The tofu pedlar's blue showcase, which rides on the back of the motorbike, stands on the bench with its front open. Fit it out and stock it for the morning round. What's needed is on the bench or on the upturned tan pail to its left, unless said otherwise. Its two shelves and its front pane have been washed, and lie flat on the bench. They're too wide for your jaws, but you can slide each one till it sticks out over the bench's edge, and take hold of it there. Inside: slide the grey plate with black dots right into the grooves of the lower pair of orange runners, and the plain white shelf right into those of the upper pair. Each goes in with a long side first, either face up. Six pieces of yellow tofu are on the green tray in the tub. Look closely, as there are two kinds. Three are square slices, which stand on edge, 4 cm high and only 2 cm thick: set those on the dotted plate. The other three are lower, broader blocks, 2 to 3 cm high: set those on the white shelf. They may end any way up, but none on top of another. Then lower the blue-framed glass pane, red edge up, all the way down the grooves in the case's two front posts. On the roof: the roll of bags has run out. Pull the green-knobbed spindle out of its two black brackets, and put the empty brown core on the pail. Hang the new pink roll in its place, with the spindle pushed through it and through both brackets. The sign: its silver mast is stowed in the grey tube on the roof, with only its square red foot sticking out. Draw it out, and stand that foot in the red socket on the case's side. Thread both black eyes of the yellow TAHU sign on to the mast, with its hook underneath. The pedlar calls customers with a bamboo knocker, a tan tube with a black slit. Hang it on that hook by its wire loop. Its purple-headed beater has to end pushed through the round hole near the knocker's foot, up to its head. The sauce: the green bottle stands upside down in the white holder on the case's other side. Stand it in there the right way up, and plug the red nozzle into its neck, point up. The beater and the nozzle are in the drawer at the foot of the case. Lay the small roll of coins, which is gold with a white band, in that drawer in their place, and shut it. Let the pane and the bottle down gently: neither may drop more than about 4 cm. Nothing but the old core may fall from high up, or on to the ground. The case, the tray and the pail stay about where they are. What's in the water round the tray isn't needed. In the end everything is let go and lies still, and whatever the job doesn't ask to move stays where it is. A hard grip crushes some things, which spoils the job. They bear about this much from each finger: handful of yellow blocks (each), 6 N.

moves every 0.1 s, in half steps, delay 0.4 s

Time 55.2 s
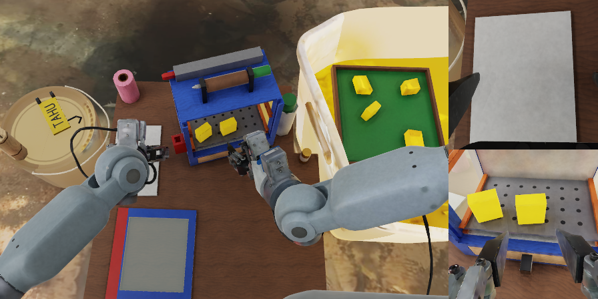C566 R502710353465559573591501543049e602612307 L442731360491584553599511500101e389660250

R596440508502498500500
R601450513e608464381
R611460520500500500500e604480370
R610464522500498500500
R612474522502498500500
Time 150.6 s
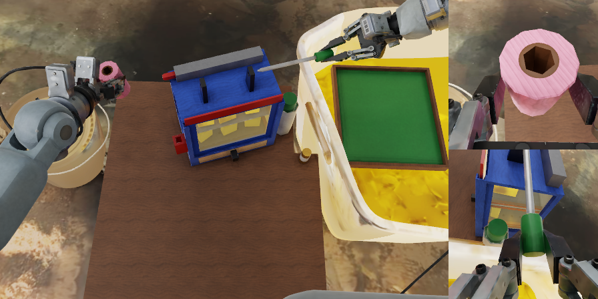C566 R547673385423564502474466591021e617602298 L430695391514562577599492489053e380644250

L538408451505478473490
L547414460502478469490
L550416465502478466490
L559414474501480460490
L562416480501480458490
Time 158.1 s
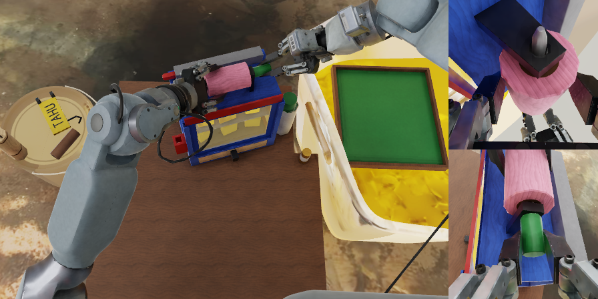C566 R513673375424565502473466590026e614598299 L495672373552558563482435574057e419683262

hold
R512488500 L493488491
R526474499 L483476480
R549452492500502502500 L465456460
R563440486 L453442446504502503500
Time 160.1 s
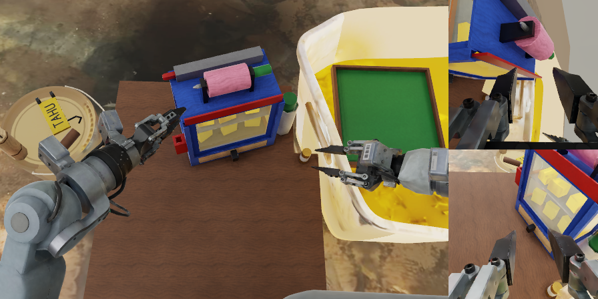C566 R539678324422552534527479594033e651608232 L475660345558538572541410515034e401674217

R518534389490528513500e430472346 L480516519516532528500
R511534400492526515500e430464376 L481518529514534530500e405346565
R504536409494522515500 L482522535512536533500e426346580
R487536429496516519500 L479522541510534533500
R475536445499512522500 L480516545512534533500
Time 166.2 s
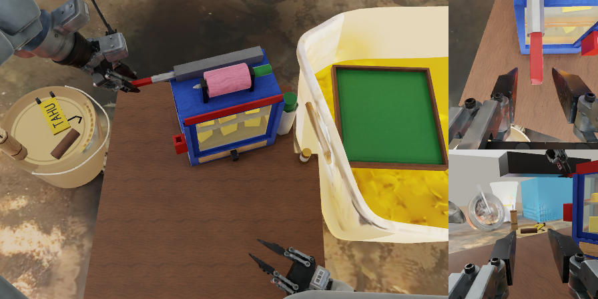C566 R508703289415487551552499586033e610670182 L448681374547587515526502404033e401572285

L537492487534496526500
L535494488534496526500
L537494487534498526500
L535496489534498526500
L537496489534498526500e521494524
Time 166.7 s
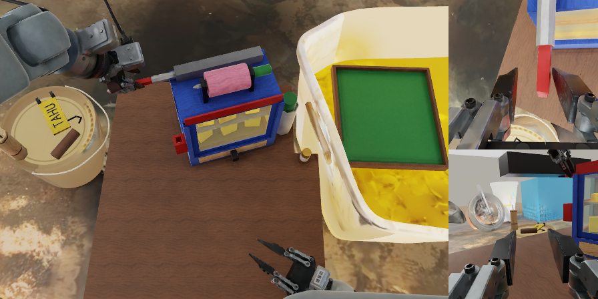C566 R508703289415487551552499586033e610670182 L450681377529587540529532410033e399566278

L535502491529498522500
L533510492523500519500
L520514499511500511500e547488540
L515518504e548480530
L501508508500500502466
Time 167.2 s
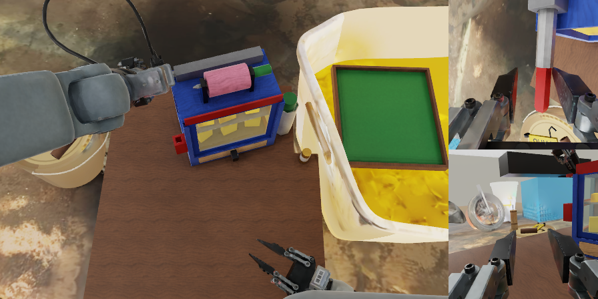C566 R508703289415487551552499586033e610670182 L455678378507574567522565427033e402563278

L497502504502500502466
L500500500500500502476
L500500500500500500484
L502500500500502500484
L502500500500502500484
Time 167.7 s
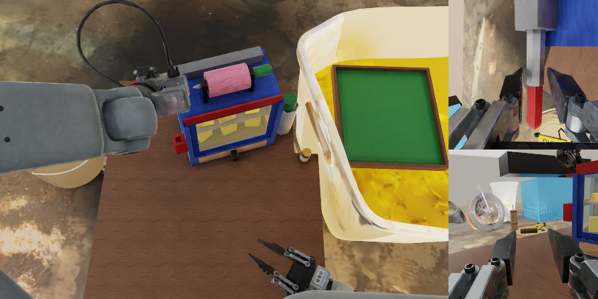C566 R508703289415487551552499586033e610670182 L459681379502569573518571432019e410561285

hold
hold
hold
hold
L483500496
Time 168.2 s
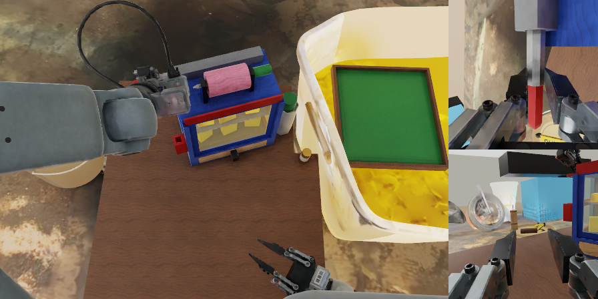C566 R508703289415487551552499586033e610670182 L459681379502568573518572433016e409561285

L465500490
L444500485
L433500480e481484462
L427500479e480484456
L425498479
L425498481
L427496483
L427494483
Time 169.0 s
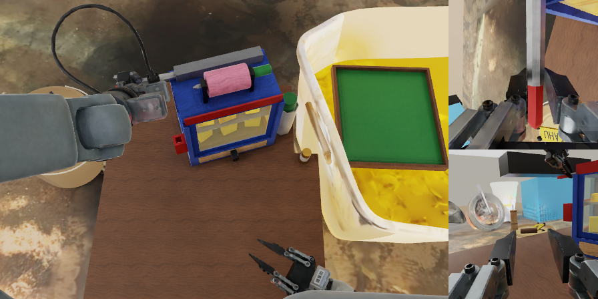C566 R508703289415487551552499586033e610670182 L448681376502569573517571432016e405560278

L429494483
L465494482508494483490e450528444
L502496482512490468490e434550440
L535500475515488456490
L547496474516488454490
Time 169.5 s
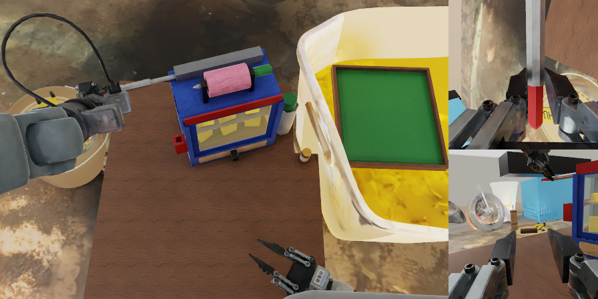C566 R508703289415487551552499586033e610670182 L431682370502569572517571432016e398559267

L549498472516488452490
L549498472516490452490
L549498472516490452490
L547500472514488452490
L547500472514488452490
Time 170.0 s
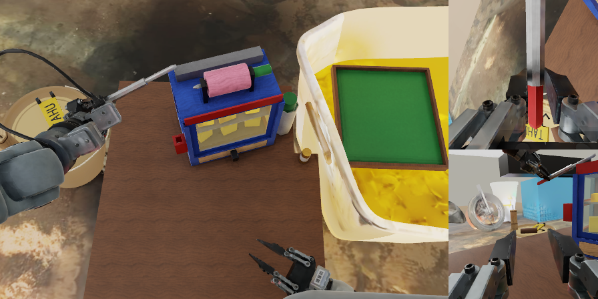C566 R508703289415487551552499586033e610670182 L434681365516557580546568442016e385571254

L549500474516488452490
L549502472514488452490
L547506470514490452490
L543504474516496454490
L537508477517498456490
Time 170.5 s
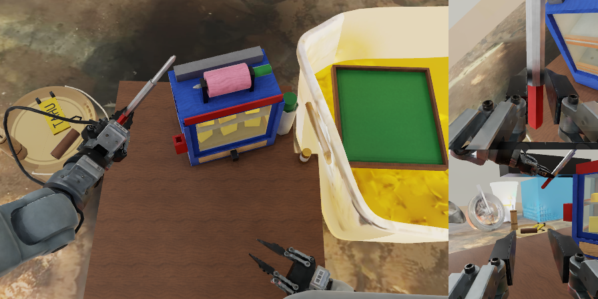C566 R508703289415487551552499586033e610670182 L447680358528535589576548457016e376592246

L530510484519506459490
L531512488521514461490
L520516495524518467490
L518512502524518469490
L518514512518512480490e544606466
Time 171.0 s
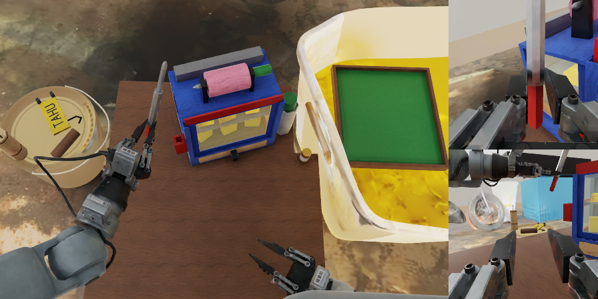C566 R508703289415487551552499586033e610670182 L460679352535508593592518464016e373622235

L520516518511506489490e547594470
L512508519505500495490
L510508517
L507500511e519528488
L502500504e512518486
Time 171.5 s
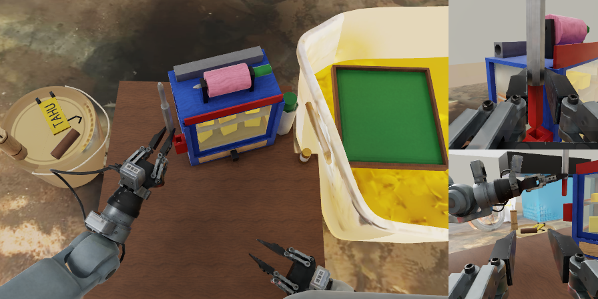C566 R508703289415487551552499586033e610670182 L469682350548481586587501451016e381648227

L494498503
L496498502
L496498502
L496498502
hold
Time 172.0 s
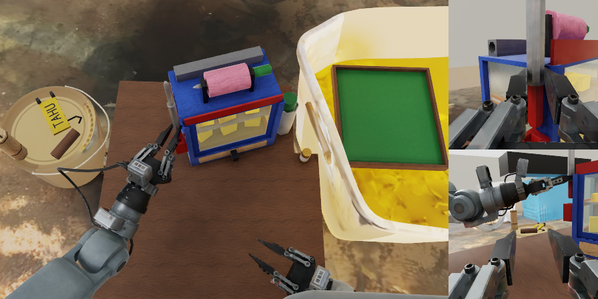C566 R508703289415487551552499586033e610670182 L471683352548480585587500451016e386657223

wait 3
L498508498
L498514498
L500520498e521528477
L502520498e528534470
L496522501
L494522503
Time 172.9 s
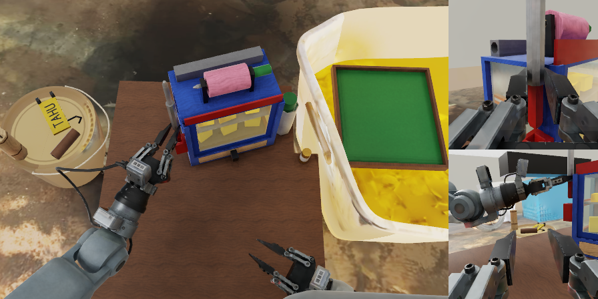C566 R508703289415487551552499586033e610670182 L470684353547479586588501452016e386658223

L498524502
L502526502e537538473
L502532500e546546468
L496536501
L498534500
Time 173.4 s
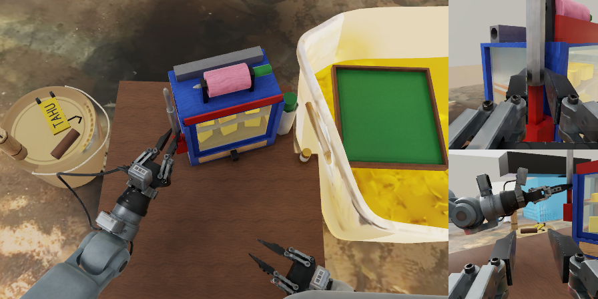C566 R508703289415487551552499586033e610670182 L470689352548480586587501452016e391664219

L498526502e534528484
L500514502e528524482
L498506500
hold
hold
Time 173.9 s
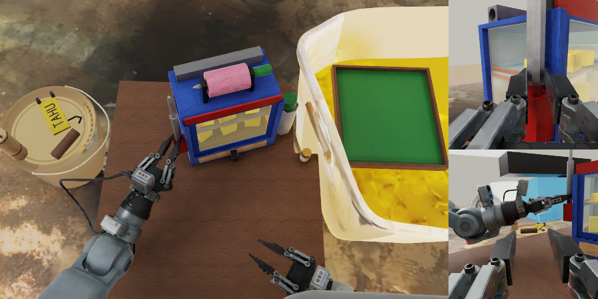C566 R508703289415487551552499586033e610670182 L470696352548479585587501451016e398671216

hold
L500500500500500502514
L500500500500500502506
L500500500500500500505
hold
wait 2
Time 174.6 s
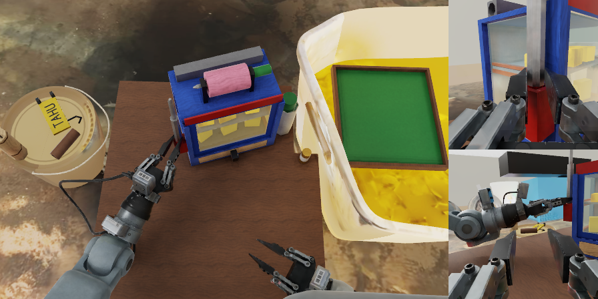C566 R508703289415487551552499586033e610670182 L470698352548480585587501452019e401673214

L492502483
L482502466
L452514468492492501500e507486445
L429524479484486500500e514486436
L405532510476474499540
L398536537472468500540
L399532549470468500540e508500487
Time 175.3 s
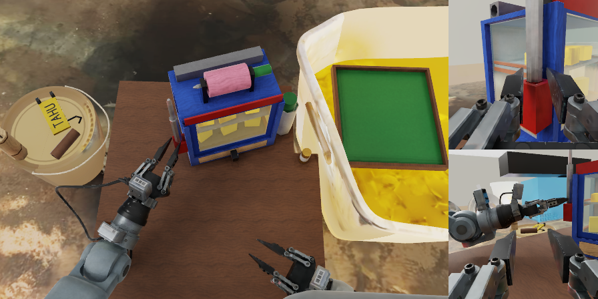C566 R508703289415487551552499586033e610670182 L468699349547481586588501452022e400671211

L401534549470468500524e509506495
L397532549470466500512
L399532549470468500500
L400526553472470500500
L400526555472468500500
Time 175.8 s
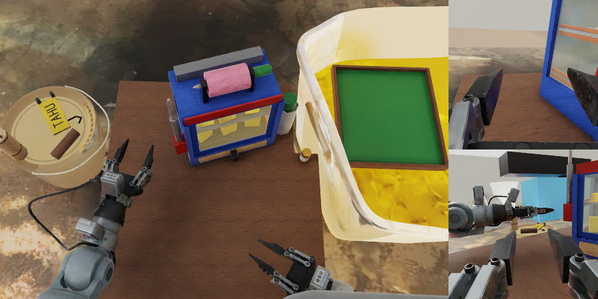C566 R508703289415487551552499586033e610670182 L444709355525503597597492475066e402669203

L398528555470468502500e514534549
L398528555470468502500e520538560
L394528556472466500500
L396530556472468500500
L398530555472468500500
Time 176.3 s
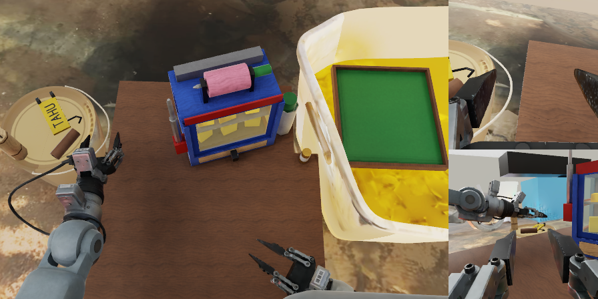C566 R508703289415487551552499586033e610670182 L418720366496533594599489508073e402672209

L402532553472468500500
L419528547476472499500
L432522539480478499500
L457516528488486500500e488484562
L470510518492490499500e477476541
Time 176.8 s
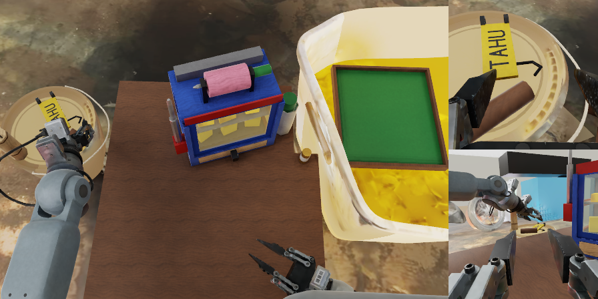C566 R508703289415487551552499586033e610670182 L392730378471557577592496538073e406680228

L483506506494496503500
L495498505
hold
hold
hold
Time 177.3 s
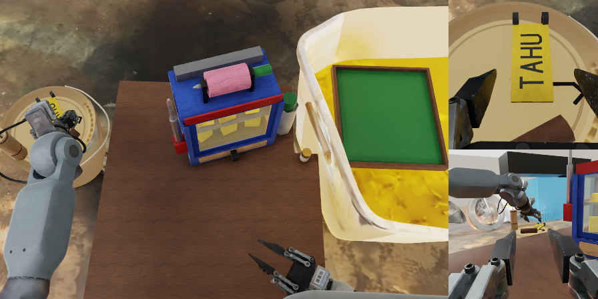C566 R508703289415487551552499586033e610670182 L380735385461567564586501551073e406679245

hold
hold
hold
hold
L495510507500500500492
L490520513500500500492
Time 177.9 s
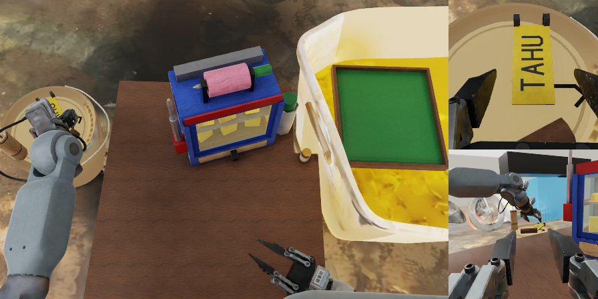C566 R508703289415487551552499586033e610670182 L379735385461567563586502551073e406679246

L486530520500500498493
L487536524e487484528
L487536522e487484528
L484532518
L488524514
L493518511
L501510506502500500460
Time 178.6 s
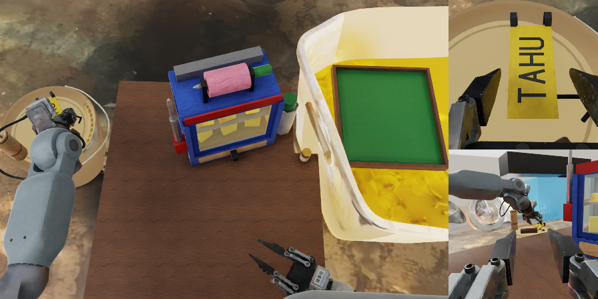C566 R508703289415487551552499586033e610670182 L377740390461567563586501551065e405678250

L502506502502500500460
L504504499500500500460e494494501
L504506498500500498460e494494501
L504506498498502498460
L504506498500502500460
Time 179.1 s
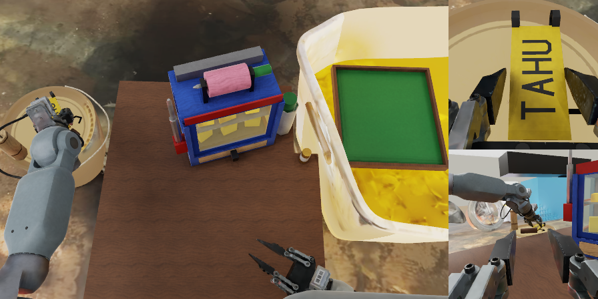C566 R508703289415487551552499586033e610670182 L374744392461566564586501551052e405676254

L502506498
L504506498
L502504498
L502504498
L502504498
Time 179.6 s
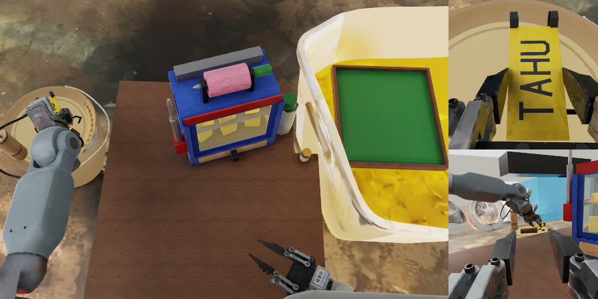C566 R508703289415487551552499586033e610670182 L374744393461566564586501551049e404676254

L502504498
L502504498
L502504498
L502504498
L502504498
L502504498
L502504498
L502504498
L502486498
L502468498
L503438496503504506490
L502410498507508511490
L514398486515518522490
L527398474518528532490e434448428
L538406463519534536490e432434422
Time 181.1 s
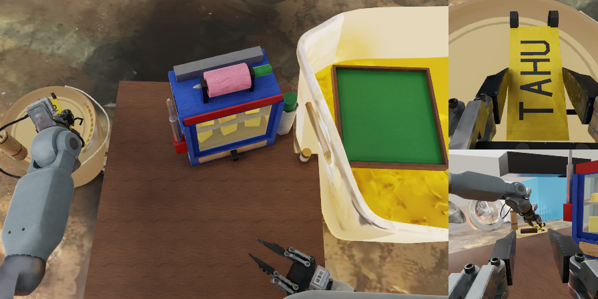C566 R508703289415487551552499586033e610670182 L376742391462567563586502550049e403675252

L542406462519536536490
L543408460519534536490
L541406460519534536490
L544406462519534536490
L542408462519534538490
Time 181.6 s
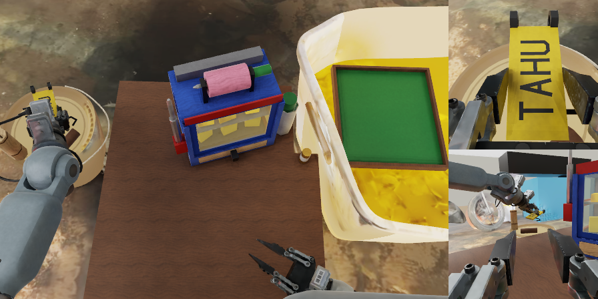C566 R508703289415487551552499586033e610670182 L381722384462550578593518533049e390664238

L546410462519534536490e464404470
L548412464519536536490e469400482
L552412465519534536490
L554416467519534536490
L565418470519536536490
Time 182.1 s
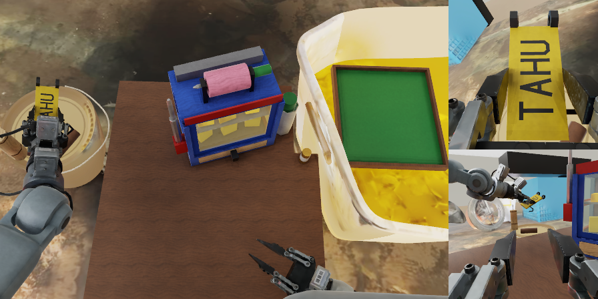C566 R508703289415487551552499586033e610670182 L390701374476527593589545510049e378642226

L561420470519534536490
L563418472518532534490
L565418474518532534490
L572414477520534534490
L572416477522534533490
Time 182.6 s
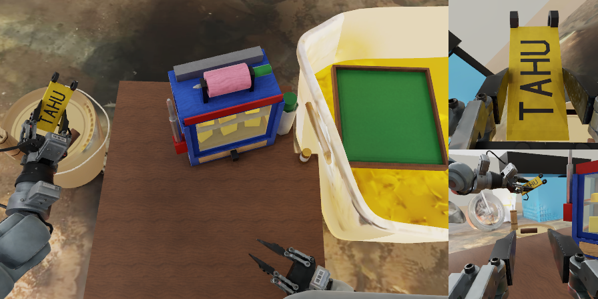C566 R508703289415487551552499586033e610670182 L404683364501508600570571494050e374624220

L572418477520532534490
L574420476520532534490
L578416478520534534490
L576418476521534536490
L572424479520532534490
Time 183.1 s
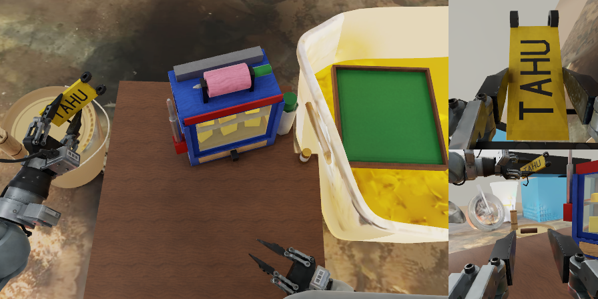C566 R508703289415487551552499586033e610670182 L421667357529499596541591489050e377623208

L570432481518528530490
L565452490515522520490
L564466496512518515490
L559488503507510509490
L553498507504506503490
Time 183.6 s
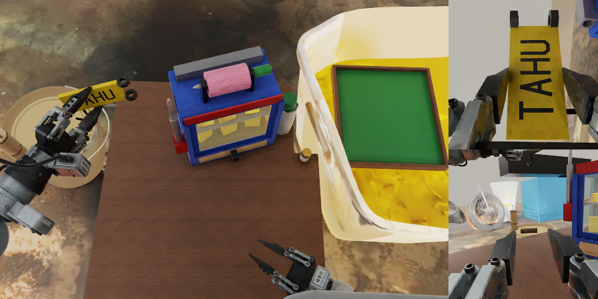C566 R508703289415487551552499586033e610670182 L438652351555499584509599495050e378622204

L545502504
L535500506
L521494503
L514488500
L508484499
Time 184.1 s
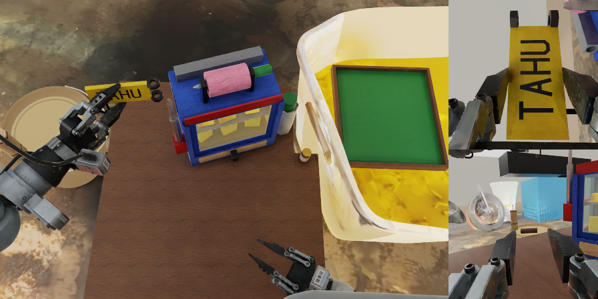C566 R508703289415487551552499586033e610670182 L450650351562500578500600499050e376621209

L508486499
L506486499
L506486501
L504488501
L504492499
L504496499
hold
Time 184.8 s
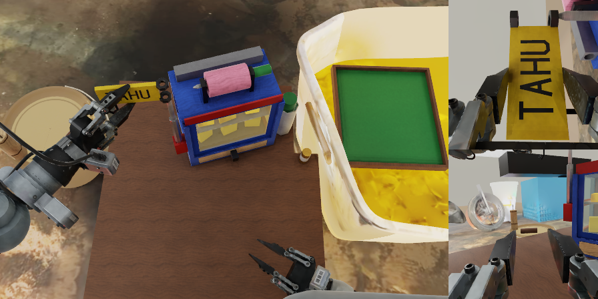C566 R508703289415487551552499586033e610670182 L453650351563500578500600500050e375620212

hold
hold
hold
L502506498
L503512496502498500490
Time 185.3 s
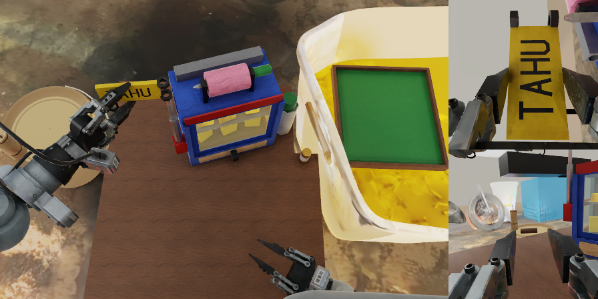C566 R508703289415487551552499586033e610670182 L454649351563500577500600501050e375621212

L502520498
L504526498
L500528498
L498530498
L496534501
L496536501
L496538501
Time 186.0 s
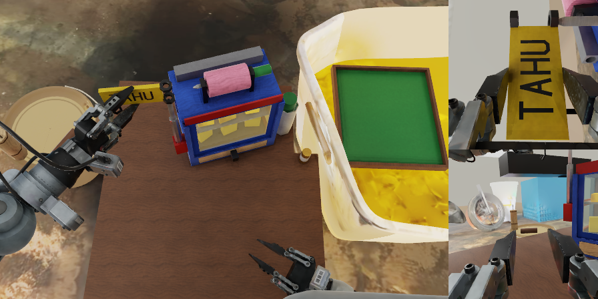C566 R508703289415487551552499586033e610670182 L455652351563498578500600502050e375620213

L498538500
L498540498
L498540498
L498542498
L498540500
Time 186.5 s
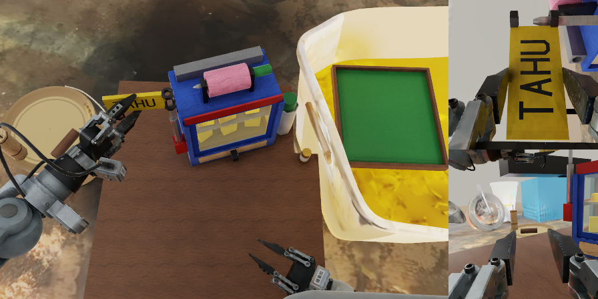C566 R508703289415487551552499586033e610670182 L455659351563498578500600503050e374619218

L498536498
L496530499
L496520499
L496512501
L498506500
